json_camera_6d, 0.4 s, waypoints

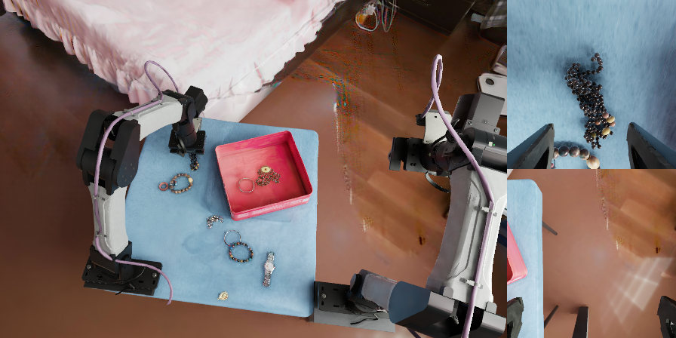R 356 -23 695, 5 -1 100, 99 12 -5, 90. L -198 -48 994, -3 47 88, 100 6 0, 49. Camera 908, 2 -46 -89
{"right": {"position": [0.356, -0.023, 0.695], "rotation": [0.124, -0.992, -0.011, 0.991, 0.124, -0.048], "gripper": 0.090}, "left": {"position": [-0.198, -0.048, 0.994], "rotation": [0.049, -0.879, 0.474, 0.998, 0.056, 0.000], "gripper": 0.049}}

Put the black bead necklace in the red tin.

{"right": {"position": [0.356, -0.023, 0.695], "rotation": [0.123, -0.992, -0.011, 0.991, 0.124, -0.048], "gripper": 0.090}, "left": {"position": [-0.198, -0.032, 1.024], "rotation": [0.014, -0.879, 0.477, 1.000, 0.026, 0.018], "gripper": 0.049}}
